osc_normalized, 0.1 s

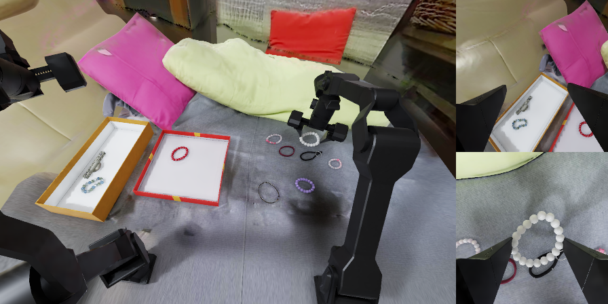R 470 -245 39, 12 -6 -99, -35 -94 1, 63. L 266 440 329, 63 49 -60, 62 -79 0, 85. Camera -45 4 570, 61 7 -79, 11 -99 0

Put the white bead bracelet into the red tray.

[0.000, 0.019, 0.034, 0.001, -0.003, 0.004, -0.35, 0.000, 0.000, -0.002, 0.000, 0.000, 0.000, -0.99]
